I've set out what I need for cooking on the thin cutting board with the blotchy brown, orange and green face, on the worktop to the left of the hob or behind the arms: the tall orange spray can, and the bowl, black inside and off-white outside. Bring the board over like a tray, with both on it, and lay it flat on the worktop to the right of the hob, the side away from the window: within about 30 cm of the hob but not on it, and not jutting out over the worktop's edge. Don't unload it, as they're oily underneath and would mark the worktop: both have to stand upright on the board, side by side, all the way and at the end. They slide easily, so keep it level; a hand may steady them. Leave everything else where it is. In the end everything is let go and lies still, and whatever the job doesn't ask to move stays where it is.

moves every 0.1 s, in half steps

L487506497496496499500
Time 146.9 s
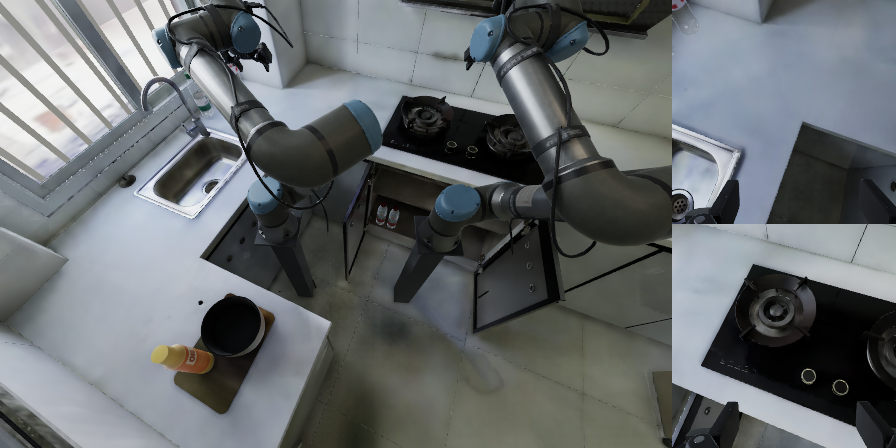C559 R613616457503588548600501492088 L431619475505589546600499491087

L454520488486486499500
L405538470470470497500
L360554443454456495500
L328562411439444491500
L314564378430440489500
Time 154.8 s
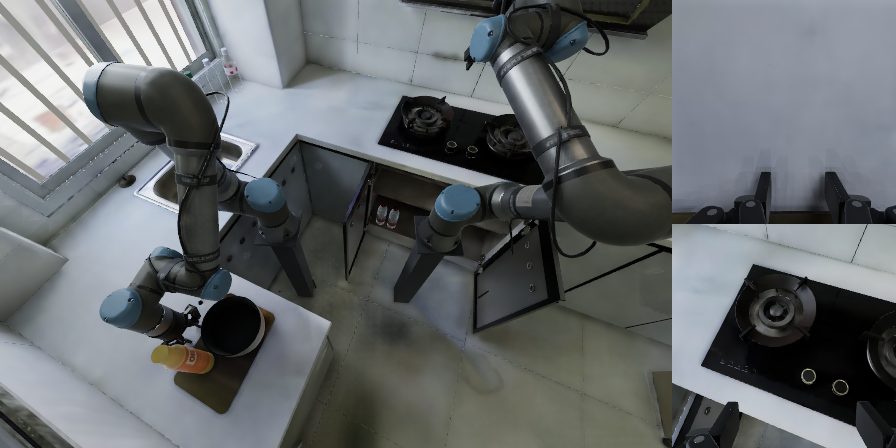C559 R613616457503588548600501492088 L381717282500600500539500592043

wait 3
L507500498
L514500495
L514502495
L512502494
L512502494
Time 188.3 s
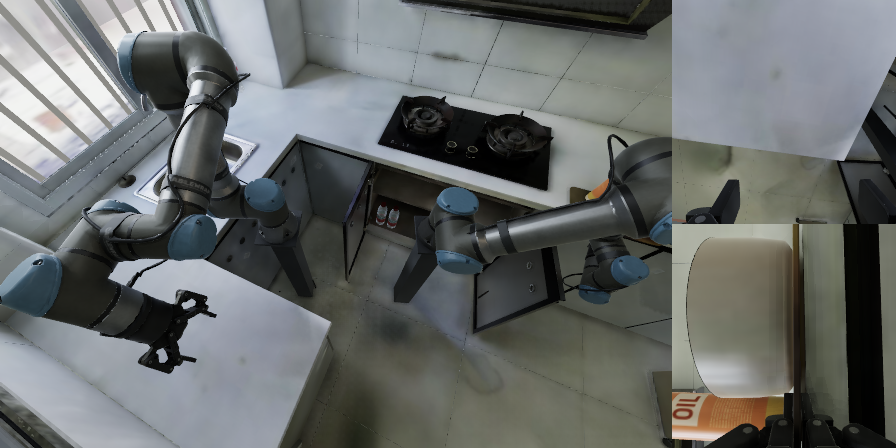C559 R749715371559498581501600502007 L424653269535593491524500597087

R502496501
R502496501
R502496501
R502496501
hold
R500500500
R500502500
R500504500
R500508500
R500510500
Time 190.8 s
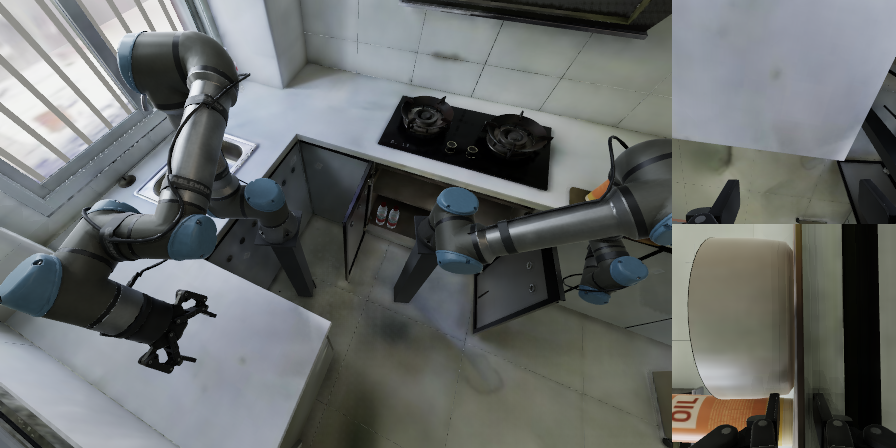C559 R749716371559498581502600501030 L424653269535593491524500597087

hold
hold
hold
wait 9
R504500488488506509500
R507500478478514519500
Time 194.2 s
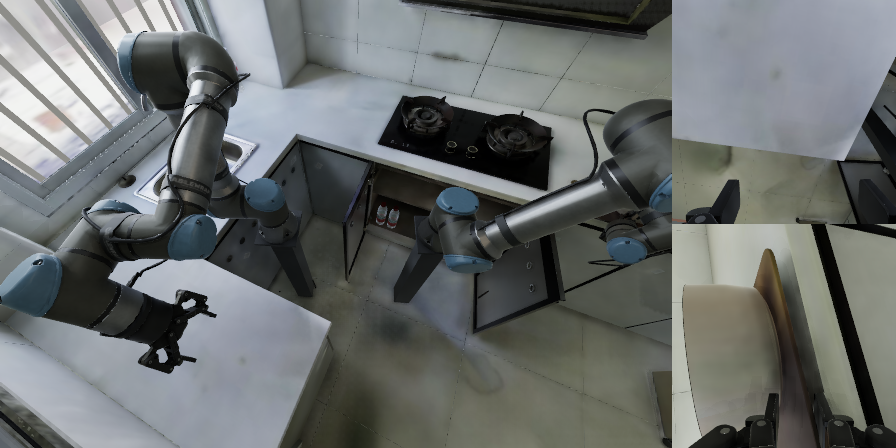C559 R755711374567546558465589470030 L424653269535593491524500597087

R517494531
R517494531
R515494527
R515496524
R513498520
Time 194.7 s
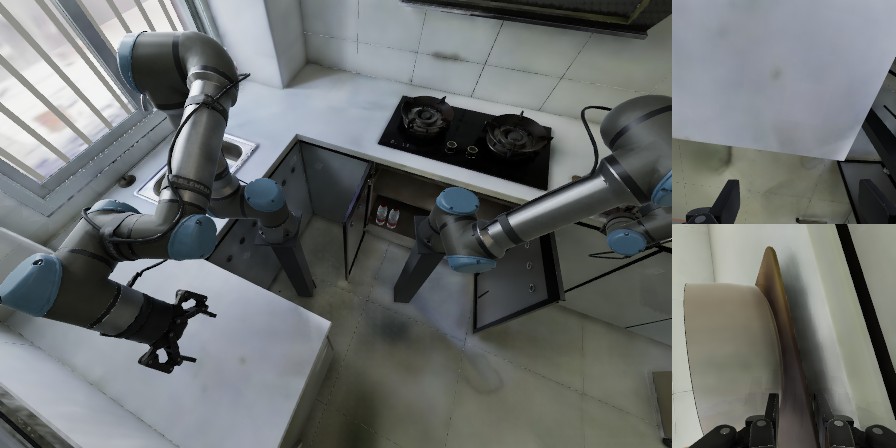C559 R758711380567546558466589470030 L424653269535593491524500597087

R509500517
R509500514
R505500504
R499498494
R495498486
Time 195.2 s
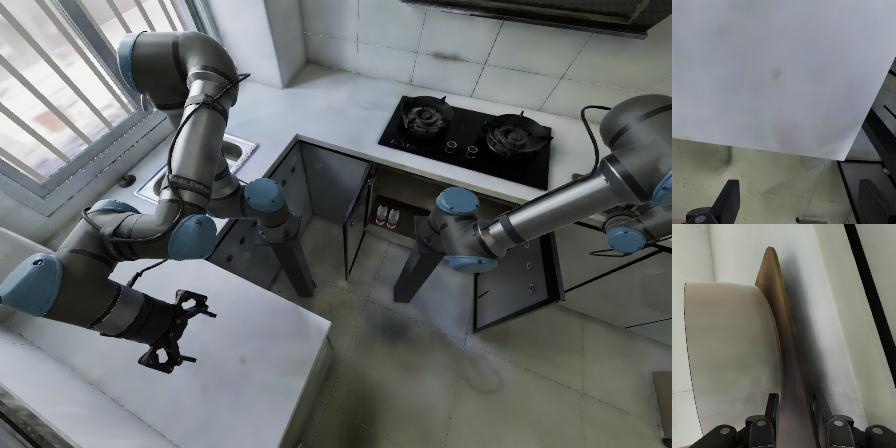C559 R759711381567546559466589470030 L424653269535593491524500597087

R493498482
R493496480
R491496478
R488490476
R488484473
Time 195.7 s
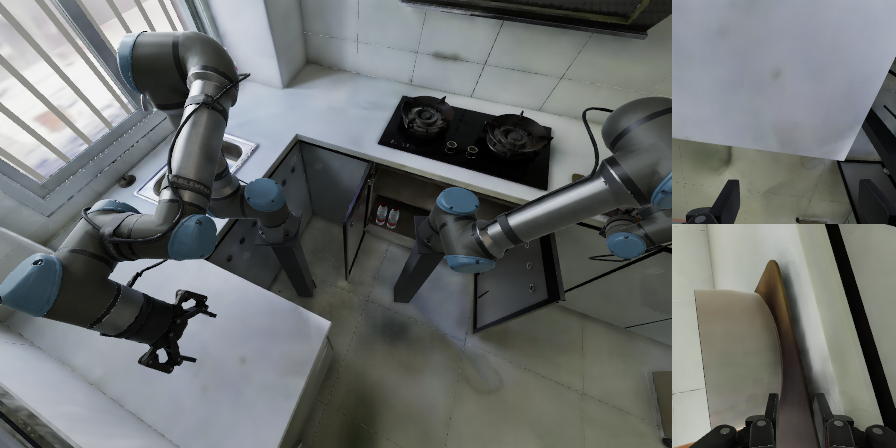C559 R757711377567546559466589470030 L424653269535593491524500597087

R492486481
R482474471500500500522
R470462460500500500522
R457442444501502498540
R457436444501502498536
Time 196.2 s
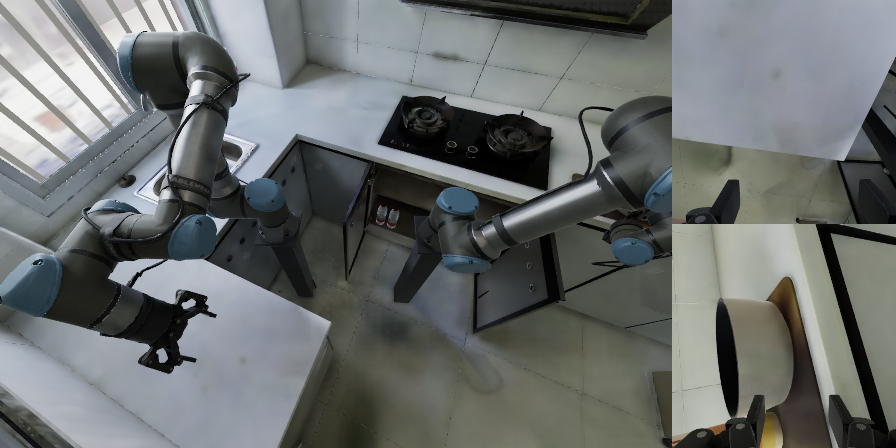C559 R751704368567546558466589470056 L424653269535593491524500597087

R466442456500500500536
R474454468500500500527
R488474486500500500515
R495486494
R501496498
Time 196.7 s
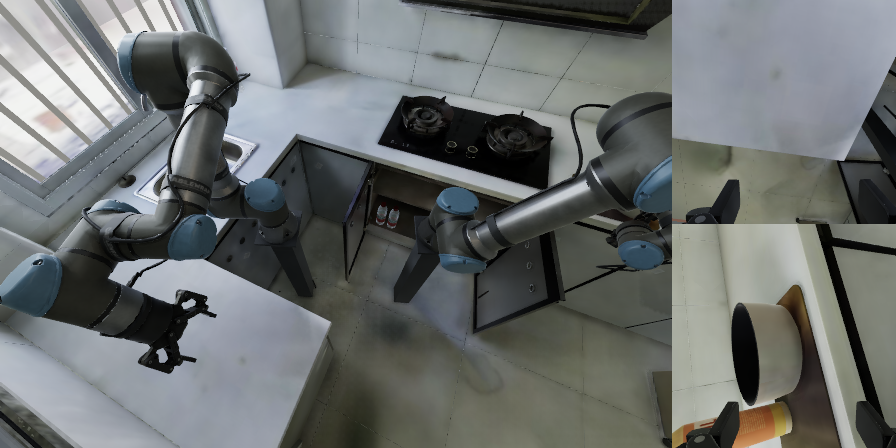C559 R747697363567546558465589470087 L424653269535593491524500597087

R501496498
hold
hold
hold
hold
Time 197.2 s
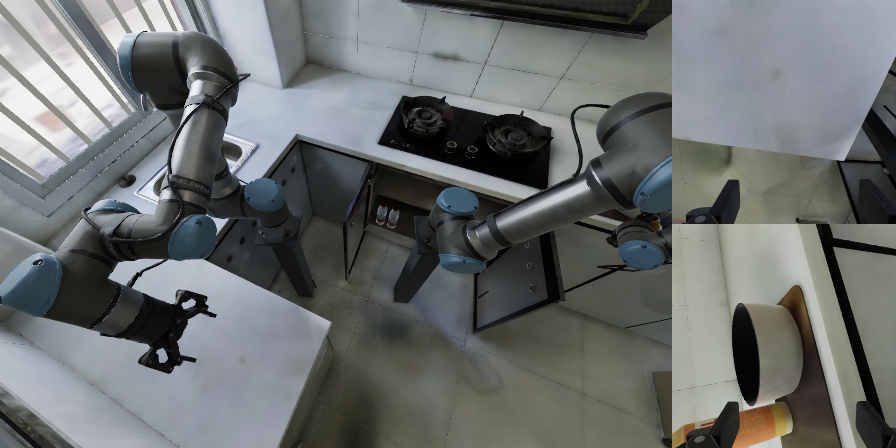C559 R747697363567546558465589470087 L424653269535593491524500597087

hold
hold
hold
hold
hold
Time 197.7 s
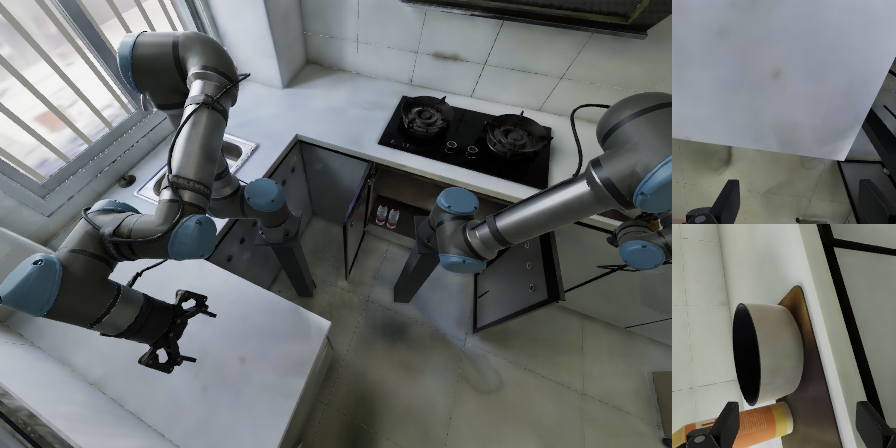C559 R747697363567546558465589470087 L424653269535593491524500597087

hold
hold
hold
hold
hold
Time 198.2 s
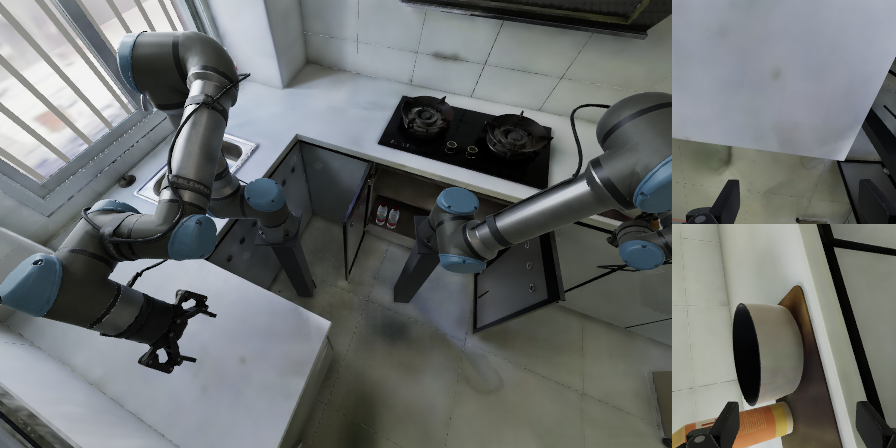C559 R747697363567546558465589470087 L424653269535593491524500597087

done
